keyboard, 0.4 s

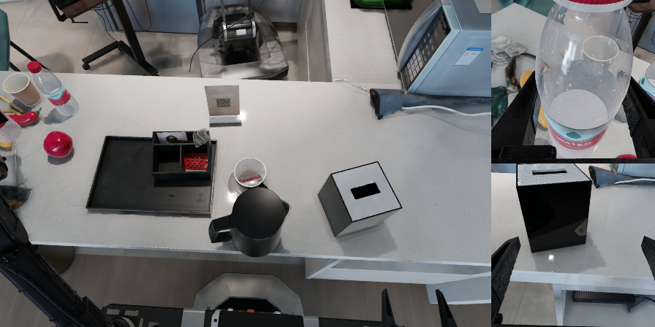R 343 691 34, 1 4 100, 100 -2 -1, 101. L -665 636 463, -52 24 82, 84 0 54, 60. Camera 855, 0 90 44, 100 0 0

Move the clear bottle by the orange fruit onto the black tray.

L> x41
